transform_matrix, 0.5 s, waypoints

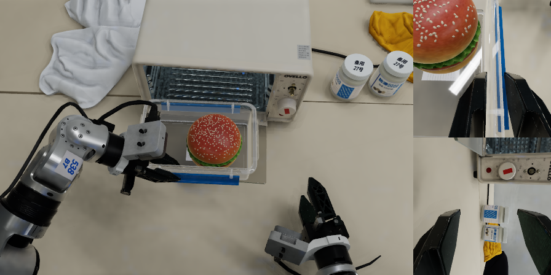R 289 -178 65, 96 15 -24, 24 -2 97, 52. L 309 44 93, -5 -79 -61, -100 4 4, 15. Camera 92 -13 654, 45 1 -89, 3 -100 0
right matrix: -0.144 0.245 0.959 0.289 0.988 -0.024 0.154 -0.178 0.061 0.969 -0.238 0.065; gripper: 0.052
left matrix: 0.007 -0.999 -0.053 0.309 -0.612 0.038 -0.790 0.044 0.791 0.038 -0.611 0.093; gripper: 0.015

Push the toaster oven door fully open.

right matrix: -0.144 0.243 0.959 0.289 0.988 -0.023 0.154 -0.178 0.060 0.970 -0.237 0.065
left matrix: -0.011 -0.999 -0.044 0.316 -0.604 0.041 -0.796 0.040 0.797 0.018 -0.604 0.099; gripper: 0.000
